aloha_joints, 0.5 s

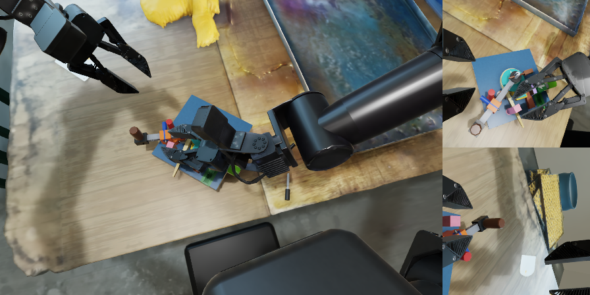R joints 59 -147 -47 -136 -104 -11 -32, 385 106 174, 48 72 -51, 83 -56 -1, 37. L joints 70 139 80 -67 38 -35 -89, 498 133 274, -13 -45 -88, -50 80 -33, 37. Camera 170 38 709, 31 -8 -95, -25 -97 0
[1.224, 2.435, 1.399, -1.174, 0.657, -0.604, -1.559, 0.35, 1.024, -2.565, -0.819, -2.381, -1.815, -0.186, -0.555, 0.36]

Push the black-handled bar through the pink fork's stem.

[1.224, 2.435, 1.399, -1.174, 0.657, -0.604, -1.559, 0.36, 0.978, -2.531, -0.787, -2.387, -1.761, -0.175, -0.487, 0.36]
